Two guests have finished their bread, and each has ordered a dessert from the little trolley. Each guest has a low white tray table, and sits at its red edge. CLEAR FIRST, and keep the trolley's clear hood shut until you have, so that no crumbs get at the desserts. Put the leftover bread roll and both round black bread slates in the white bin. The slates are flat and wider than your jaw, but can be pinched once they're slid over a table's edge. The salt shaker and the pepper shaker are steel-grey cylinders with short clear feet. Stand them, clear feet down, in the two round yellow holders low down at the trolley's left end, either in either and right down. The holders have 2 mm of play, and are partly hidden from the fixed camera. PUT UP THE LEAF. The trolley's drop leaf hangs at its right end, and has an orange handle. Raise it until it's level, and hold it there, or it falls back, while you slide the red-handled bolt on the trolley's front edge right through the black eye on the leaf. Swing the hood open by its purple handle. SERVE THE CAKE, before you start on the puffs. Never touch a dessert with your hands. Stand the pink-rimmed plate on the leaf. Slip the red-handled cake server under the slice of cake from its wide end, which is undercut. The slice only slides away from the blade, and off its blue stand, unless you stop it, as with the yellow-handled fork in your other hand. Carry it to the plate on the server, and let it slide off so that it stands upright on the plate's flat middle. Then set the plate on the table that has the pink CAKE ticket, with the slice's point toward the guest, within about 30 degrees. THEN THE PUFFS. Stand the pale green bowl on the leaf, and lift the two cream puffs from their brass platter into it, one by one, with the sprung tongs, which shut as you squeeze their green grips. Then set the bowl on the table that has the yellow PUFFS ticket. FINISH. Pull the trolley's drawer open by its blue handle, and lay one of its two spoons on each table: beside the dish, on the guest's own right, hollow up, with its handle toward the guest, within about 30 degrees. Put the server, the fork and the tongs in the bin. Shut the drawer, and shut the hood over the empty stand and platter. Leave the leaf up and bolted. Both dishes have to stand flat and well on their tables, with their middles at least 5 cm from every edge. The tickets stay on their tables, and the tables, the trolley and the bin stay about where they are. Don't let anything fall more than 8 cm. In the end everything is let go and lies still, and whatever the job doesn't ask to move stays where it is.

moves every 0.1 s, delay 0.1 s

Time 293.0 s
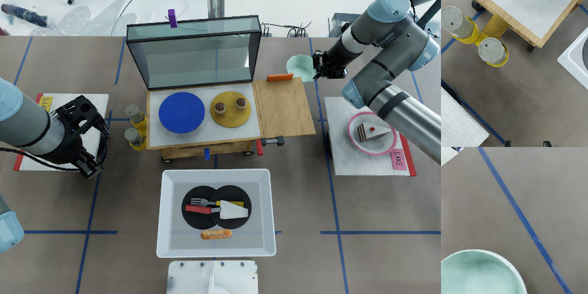C570 R582679383481597512581522446003 L420645291500600500570500429036

R437409464499531500497
R439401455500533500497
R448403449500533500497
R459414449500529500497
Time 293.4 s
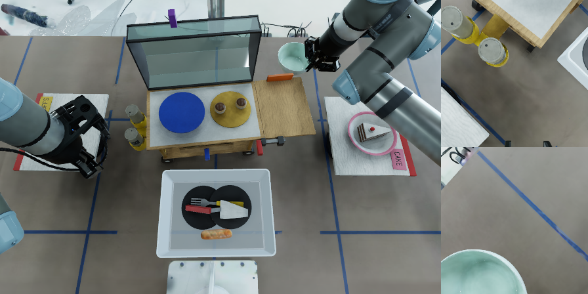C570 R566656375485598516563522426003 L420645291500600500570500429036

R472433457500523500497
R482455470500515500497
R489473481500509500497
R493486489500504500497
